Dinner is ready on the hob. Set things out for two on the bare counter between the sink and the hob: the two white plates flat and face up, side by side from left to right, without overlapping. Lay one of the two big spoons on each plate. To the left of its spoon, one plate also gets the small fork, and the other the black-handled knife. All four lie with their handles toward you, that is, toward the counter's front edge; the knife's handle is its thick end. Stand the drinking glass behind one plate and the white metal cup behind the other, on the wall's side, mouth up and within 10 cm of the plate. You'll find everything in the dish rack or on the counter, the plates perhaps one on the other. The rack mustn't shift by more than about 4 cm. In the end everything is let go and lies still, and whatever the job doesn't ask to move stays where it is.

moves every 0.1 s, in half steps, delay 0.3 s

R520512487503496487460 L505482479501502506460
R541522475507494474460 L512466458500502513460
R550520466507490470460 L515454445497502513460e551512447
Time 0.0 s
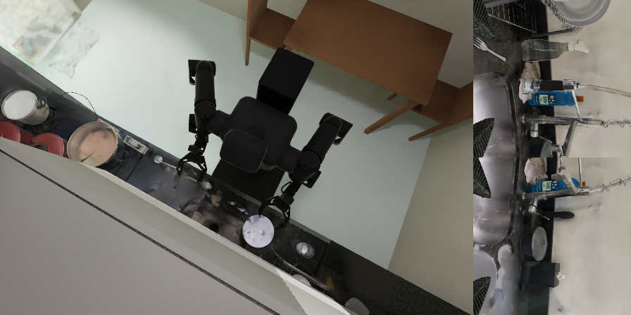C576 R434789288464527410407498537095e462730421 L536789233443526422420502560095e613736350

R552518465506490468460 L515454445497502513461e563506434
R552520465507490470466 L509456448497504511477
R551518463505490470476 L512458444497500511486
R550516461505490470487 L513458442497498508495e526516455
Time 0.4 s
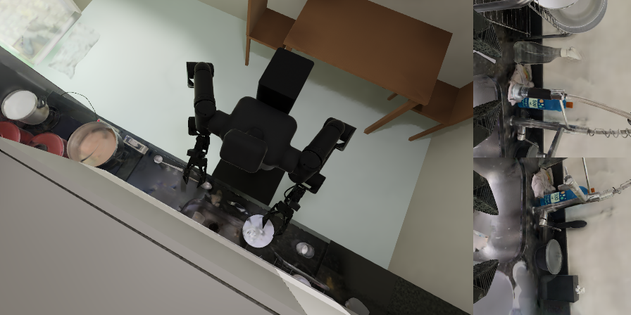C576 R441794284474537411407513533055e459733420 L538783225440522423420494560053e618738345

R549518464507490470495 L513458442496498506500e528514450
R546516463508490471500e463546467 L508460442497496504500
R544518462506490472500e463548463 L511464438499492503500
R545520461509490473500 L508462437498490501500
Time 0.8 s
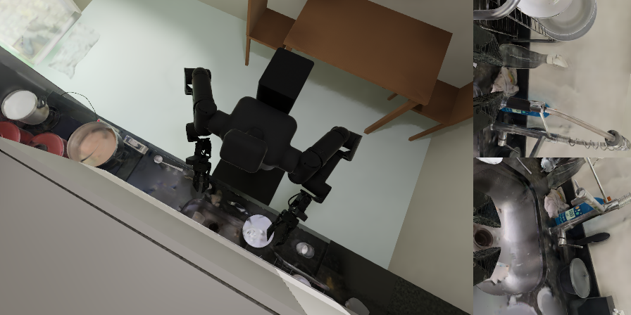C576 R452800278490547413410533529027e455741416 L541775214439517422421488560035e625741335

R544522464511490472500 L510464436496486497500
R543518460510490475500 L505468435495482494500
R541522461511490477500 L502472434495480491500
R543520460512490476500 L499476436498478487500e505540412
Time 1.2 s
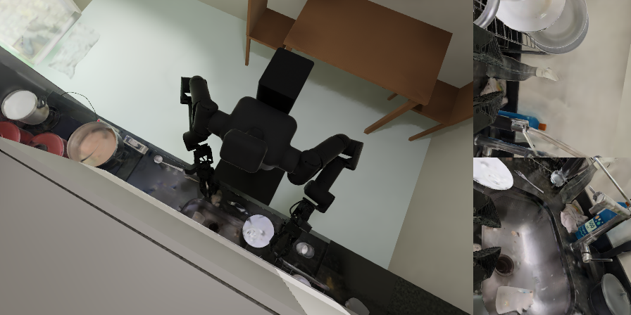C576 R463805272507554416418551526027e449750409 L544769202445517418417487554035e627746326

R540522459515488477500 L499480436499474485500e501542396
R539520458514488479500 L491484439496472484500
R539520458513488482500 L489486443495472485500
R544522459513488482500 L489490447495472485500
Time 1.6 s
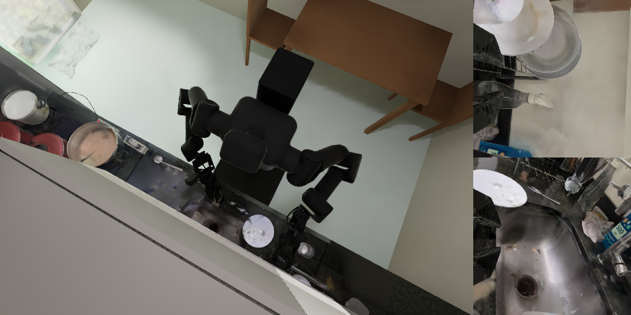C576 R473811266524560424427563527027e445761397 L547767189462521410408495538035e627754312

R543522458511488483500 L490492449494470488500
R544522459510490484500 L487496453492468488500
R544522459510490484500 L486498455492468488500
R546524463510490484500 L484502461491470491500
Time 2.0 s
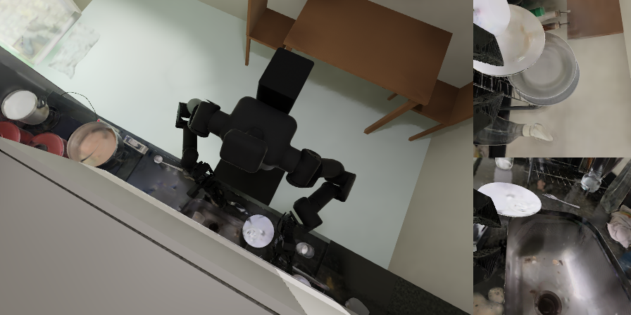C576 R482817259540564434434570528027e442771383 L547766178487522403402508515035e621764292

R545524461509490487500 L486502464489468492500
R549524464509490487500 L486510469492468493500
R549522464508490485500 L485510470492468493500
R544522467506490486500 L486508473490470494500e398534489
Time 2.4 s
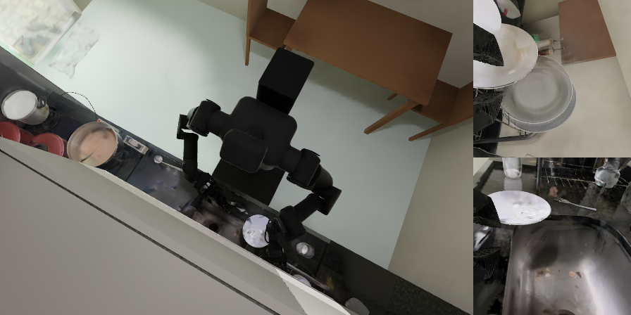C576 R491822252551563442441575529027e442777369 L548766169514515402402517489035e606774279

R536518470505492488500 L485508479491476496500e407530503
R531514477504494491500 L488514486496482497500
R520504486502496495500 L493506490497490499500
R515504490503496496500 L495502491497490499500e462508504
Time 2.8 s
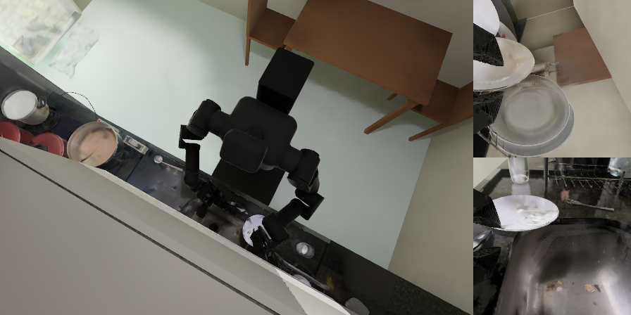C576 R500828246561561450446579530027e444780357 L547767164537506407409521465035e589780273

R517506489503496496500 L498502492496488497500e456508507
R517508489502496495500 L495508491497490499500
R515506490502498495500e487496480 L496504493497492499500
R512506492503498496500e486494482 L497502495497492499500
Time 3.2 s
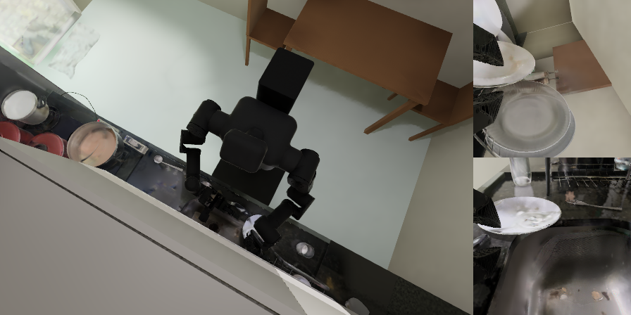C576 R504830243565560453448580531027e444781351 L546768162545503411413522456035e579782273

R511506495 L496500493496492497500
R512506492503496496500 L496502493496492497500e469502500
R512504494 L495502496497494499500e473502505
R504500495 L496504497
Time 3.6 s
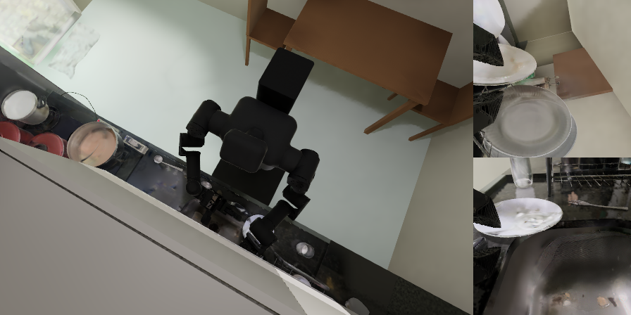C576 R507831241567559455450581531027e443780347 L546769161551501414416522450035e574783273

hold
hold
hold
hold
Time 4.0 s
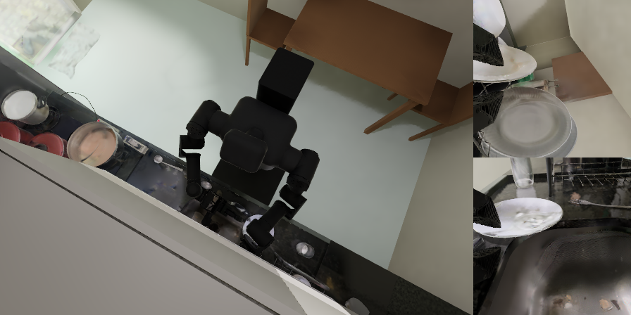C576 R508832240569558456451581531027e444780344 L545769160554499416418522448035e570783272

R514504493 L511500486
R524508485 L518500473502502499500
R527508482 L522498469
R523506484 L520498474
R518506486 L514500479
R512502492e487494491 L507500487
